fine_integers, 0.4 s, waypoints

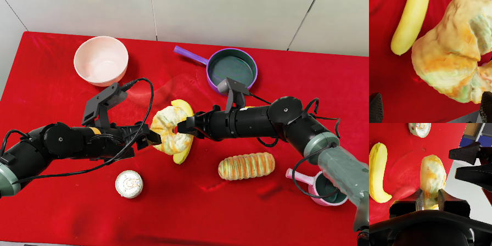R 314 -2 201, 9 80 -60, -23 60 77, 22. L 270 93 191, 21 -60 -77, 21 -75 63, 77. Camera 73 -12 863, 35 2 -93, 7 -100 0
31364,-174,20122,-2472,26462,13092,2193,27019,9281,19120,24377,3497,1645,7694

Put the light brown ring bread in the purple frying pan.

45815,-8563,15744,4764,26030,12262,1730,25591,11660,19318,26225,-35,4670,8324
